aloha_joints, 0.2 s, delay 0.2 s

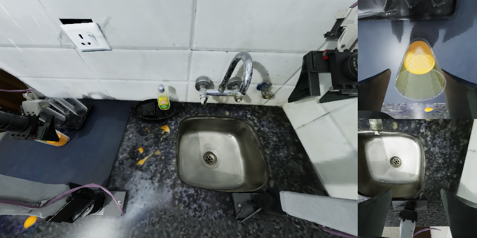R joints -11 87 110 -88 -4 -10, 274 -355 297, 43 0 -90, 0 -100 0, 87. L joints 50 104 79 -56 11 52, 230 571 76, 25 -2 -97, -5 -100 0, 87. Camera 53 2 543, 51 1 -86, 1 -100 0
[0.869, 1.820, 1.372, -0.971, 0.198, 0.899, 1.00, -0.190, 1.514, 1.928, -1.543, -0.075, -0.168, 1.00]

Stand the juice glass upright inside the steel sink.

[0.851, 1.827, 1.367, -0.968, 0.196, 0.879, 1.00, -0.190, 1.514, 1.928, -1.543, -0.075, -0.168, 1.00]
